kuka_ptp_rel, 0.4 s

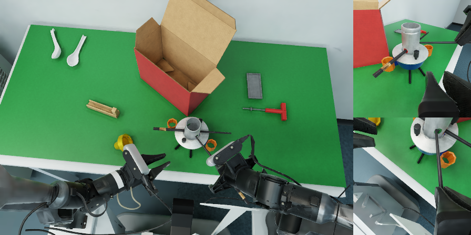R joints 71 57 -30 -22 41 45, 126 -117 126, 38 34 -86, 64 -77 -2, 5. L joints -78 74 -5 -31 -48 13, 135 45 126, 53 -77 -35, -83 -56 0, 20. Camera -30 1 861, 38 2 -93, 7 -100 0

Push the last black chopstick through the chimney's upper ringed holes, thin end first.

R: PTP_REL {A1 -0.63, A2 0.17, A3 -0.29, A4 0.51, A5 1.28, A6 -1.37}
R: GRIP(0.0)
L: GRIP(20.3)
